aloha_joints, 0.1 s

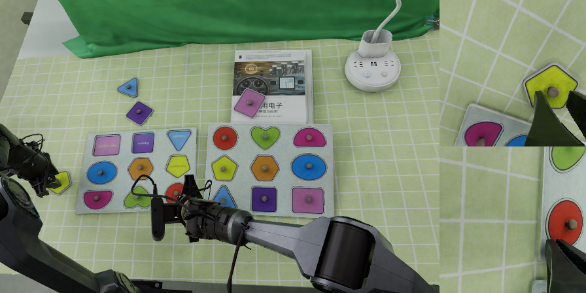R joints 71 128 -92 -23 34 -12, 218 186 20, 34 34 -88, 92 8 39, 4. L joints 41 109 -73 -1 56 -75, 272 533 31, -1 -1 -100, 89 45 -1, 30. Camera 1 -5 837, 41 13 -90, 6 -99 -12
[0.712, 1.896, -1.275, -0.011, 0.980, -1.312, 0.30, 1.237, 2.231, -1.603, -0.401, 0.592, -0.212, 0.04]

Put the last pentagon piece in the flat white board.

[0.717, 1.918, -1.235, -0.012, 0.933, -1.304, 0.23, 1.237, 2.245, -1.600, -0.393, 0.613, -0.214, 0.04]
